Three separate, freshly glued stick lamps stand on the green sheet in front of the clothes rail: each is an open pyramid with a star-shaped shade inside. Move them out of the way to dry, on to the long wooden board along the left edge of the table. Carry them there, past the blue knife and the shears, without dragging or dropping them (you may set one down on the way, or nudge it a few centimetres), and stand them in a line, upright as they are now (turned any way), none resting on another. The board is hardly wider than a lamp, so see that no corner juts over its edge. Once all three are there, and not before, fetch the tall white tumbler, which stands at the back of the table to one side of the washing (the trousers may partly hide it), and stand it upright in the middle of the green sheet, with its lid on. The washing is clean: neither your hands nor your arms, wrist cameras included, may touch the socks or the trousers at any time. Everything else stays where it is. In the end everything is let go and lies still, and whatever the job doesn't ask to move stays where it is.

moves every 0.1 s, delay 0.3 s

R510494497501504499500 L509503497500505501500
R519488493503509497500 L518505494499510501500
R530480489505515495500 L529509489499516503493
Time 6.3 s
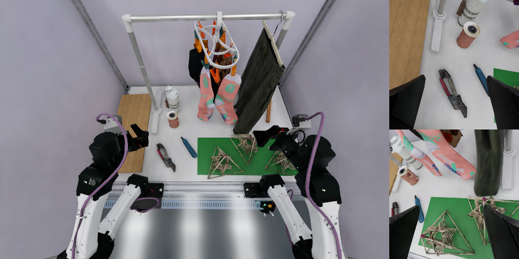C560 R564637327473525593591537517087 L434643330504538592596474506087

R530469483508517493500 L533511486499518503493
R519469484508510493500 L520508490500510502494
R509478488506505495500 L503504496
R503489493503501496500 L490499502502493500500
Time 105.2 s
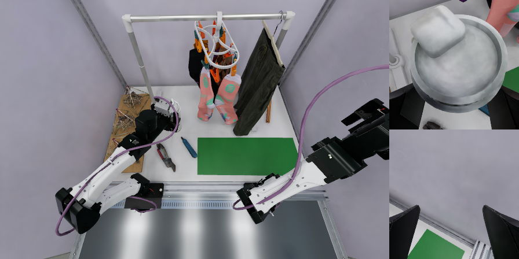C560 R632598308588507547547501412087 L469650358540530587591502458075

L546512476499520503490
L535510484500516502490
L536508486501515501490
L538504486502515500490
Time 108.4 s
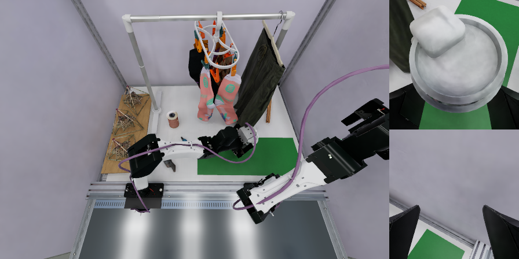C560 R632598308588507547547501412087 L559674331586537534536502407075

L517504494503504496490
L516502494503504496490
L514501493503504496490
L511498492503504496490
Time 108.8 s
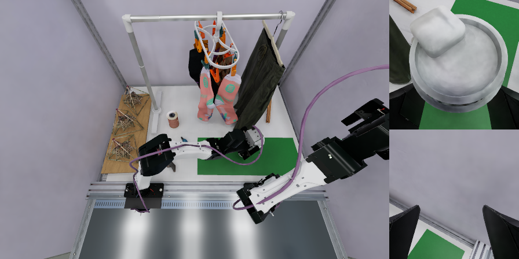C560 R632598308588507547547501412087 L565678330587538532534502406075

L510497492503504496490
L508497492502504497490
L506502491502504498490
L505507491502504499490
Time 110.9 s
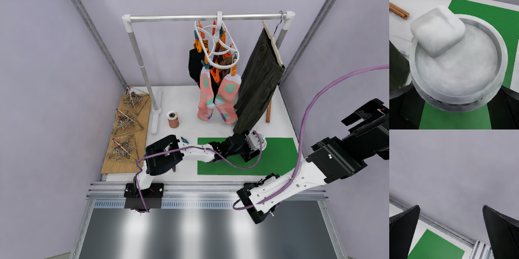C560 R632598308588507547547501412087 L570683328590532530531504405075

L499504499
L499504500
L499504499
L499504500
L499504500
L499504500
L499504500
L499504500
L499503500
L499503500
L499503500499500502514
L499503500499500502512
L499503500499500502512
L498503501
L499502502
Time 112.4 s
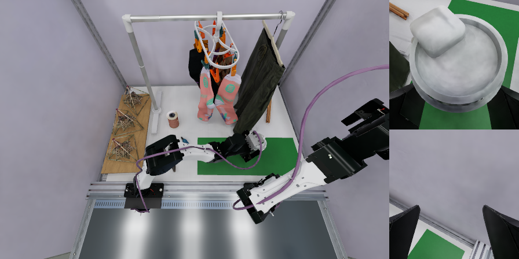C560 R632598308588507547547501412087 L570684328590532530530503405080

L499502502
L499501502
L487495498
L476489494
L459475488
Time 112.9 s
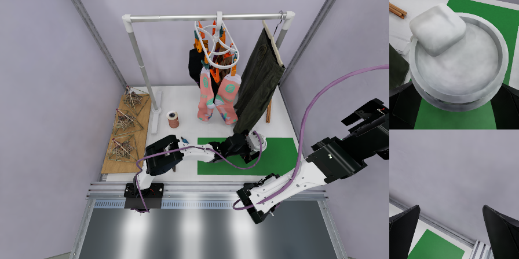C560 R632598308588507547547501412087 L570684328590533529529503404085

L447457484
L452433486502499495500
L470436492503499492500
L474443493503499493500
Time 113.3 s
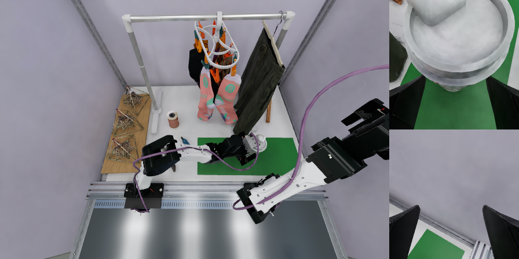C560 R632598308588507547547501412087 L565687326588538528529503404085

L481476495
L484495496
L489498497
L492496498
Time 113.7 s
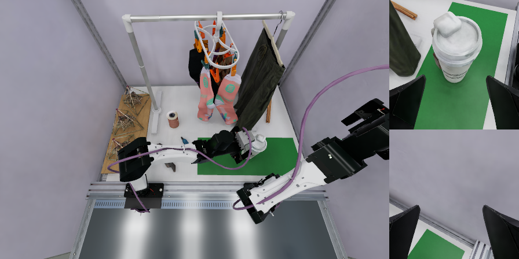C560 R632598308588507547547501412087 L554667323590532529530503405086

L493494498
L494492499
L495491499
L498488500501499497500
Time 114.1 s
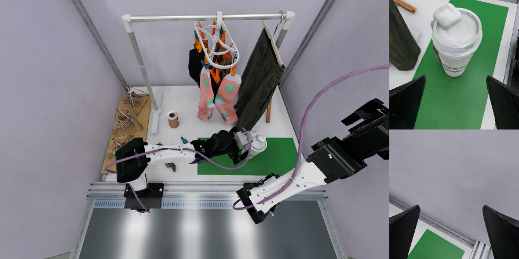C560 R632598308588507547547501412087 L552668322589535529529503404086

L500490500
L501494500
L502499500
hold
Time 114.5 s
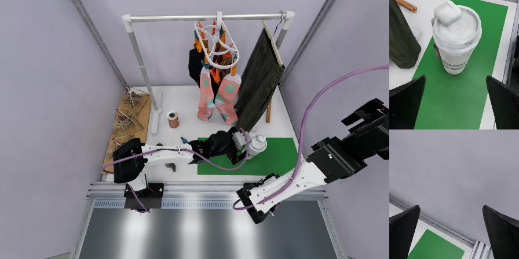C560 R632598308588507547547501412087 L550667322589534529530503405086

hold
hold
hold
hold
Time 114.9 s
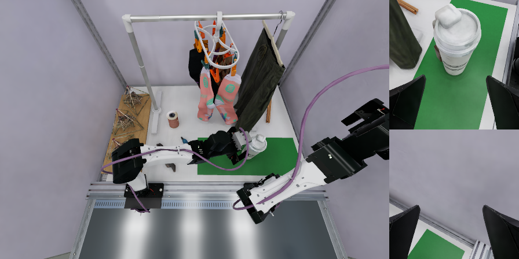C560 R632598308588507547547501412087 L550666321589534530530503405086

hold
hold
hold
hold
hold
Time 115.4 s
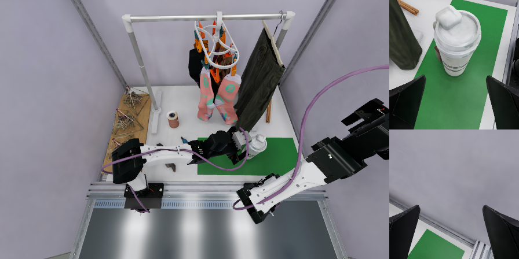C560 R632598308588507547547501412087 L550666322590533530530503405086

hold
hold
hold
hold
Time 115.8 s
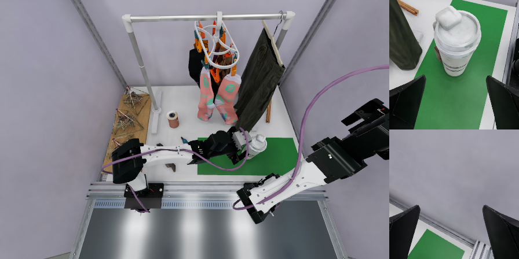C560 R632598308588507547547501412087 L550666322590533530530503405086

hold
hold
hold
hold
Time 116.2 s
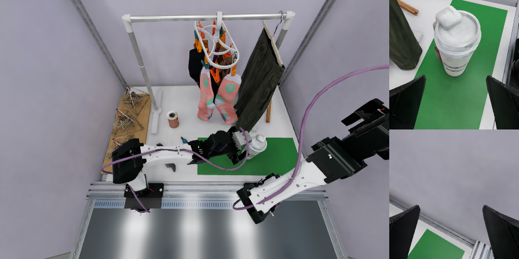C560 R632598308588507547547501412087 L550666322590533530530503405086

hold
hold
hold
hold
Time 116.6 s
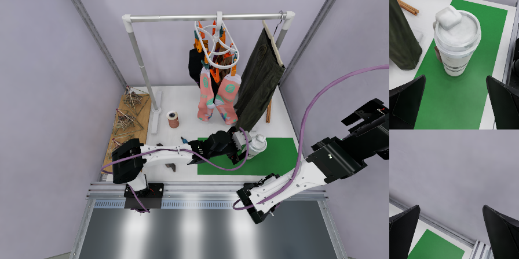C560 R632598308588507547547501412087 L550666322590533530530503405086

done
